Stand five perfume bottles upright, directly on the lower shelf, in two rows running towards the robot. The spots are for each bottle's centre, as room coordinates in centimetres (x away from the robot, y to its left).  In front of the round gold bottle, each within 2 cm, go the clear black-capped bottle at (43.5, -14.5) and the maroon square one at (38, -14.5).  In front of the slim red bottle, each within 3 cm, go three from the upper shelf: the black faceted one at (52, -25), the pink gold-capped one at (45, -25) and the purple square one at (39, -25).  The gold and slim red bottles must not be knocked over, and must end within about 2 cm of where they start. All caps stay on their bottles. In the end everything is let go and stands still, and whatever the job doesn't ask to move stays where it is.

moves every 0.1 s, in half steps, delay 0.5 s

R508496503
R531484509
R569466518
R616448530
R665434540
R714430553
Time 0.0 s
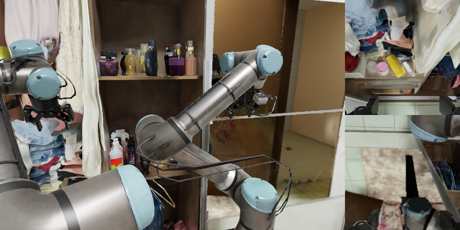C513 R577558482489587547403501475088 L393559437488588545597501523088

R760434563
R712452552
R738466557
R762482563
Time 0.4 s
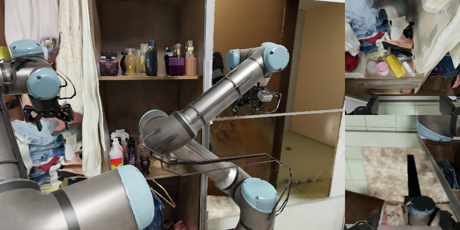C513 R584554484489587547403501475088 L393559437488588545597501523088

R712492550
R740508557
R756528558
R707526548
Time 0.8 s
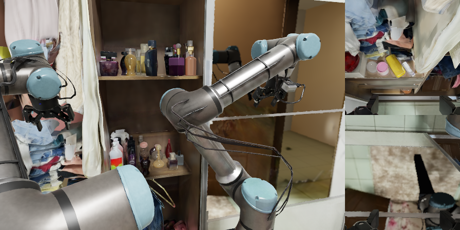C513 R610546490489587547403501475088 L393559437488588545597501523087

R721544549
R719556549
R717568547
R697570543
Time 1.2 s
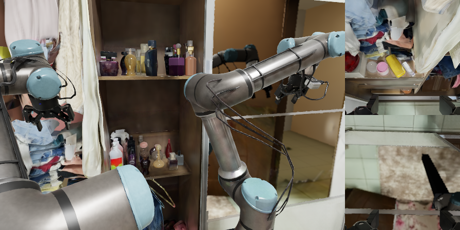C513 R638545497489587547403501475088 L393559437488588545597501523088

R654560533
R603542521
R561526511
R532514507
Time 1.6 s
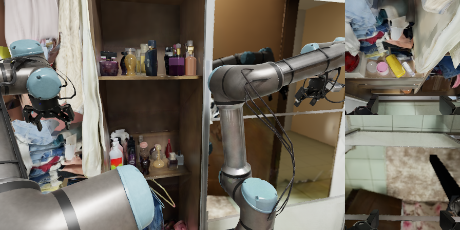C513 R664550503489587547403501475088 L393559437488588545597501523088

R516506503
R508502501
R504500500
hold
